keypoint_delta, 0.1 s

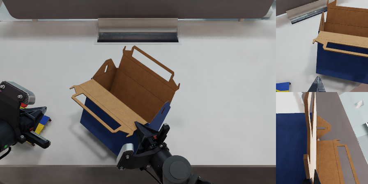R -3 623 286, -50 11 86, 34 -89 31, 3. L -228 531 284, 42 50 76, 87 1 -49, 0. Camera 867, -1 85 53, 100 1 0

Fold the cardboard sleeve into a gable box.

R481510487500492500494498495 L501500500503501498503502499
